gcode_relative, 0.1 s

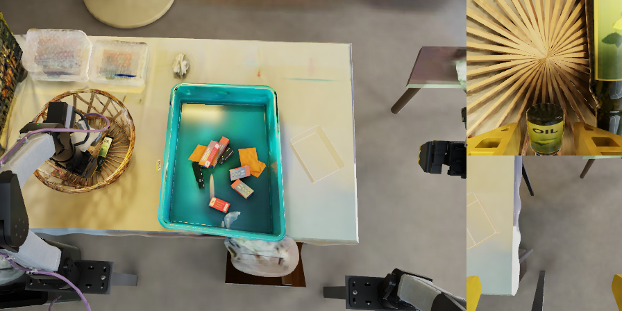R 274 -438 312, 44 3 -90, 3 -100 -2, 93. L 286 415 22, 1 1 -100, -37 -93 -1, 35. Camera -7 -13 1116, 30 2 -95, 6 -100 0

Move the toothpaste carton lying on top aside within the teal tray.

T2 G91 G1 X0.0 Y0.0 Z0.0 A0.0 B0.0 C0.0 S35.7
